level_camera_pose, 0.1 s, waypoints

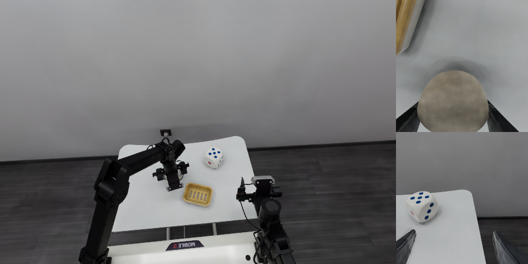R 211 767 349, -5 25 97, 100 2 4, 83. L -142 908 434, 0 100 1, -96 1 -28, 65. Camera 952, -2 79 62, 100 2 0
R553692337495525597600502504083 L464727358500600501404501472065

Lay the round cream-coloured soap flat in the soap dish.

L477723349499600499401499487024
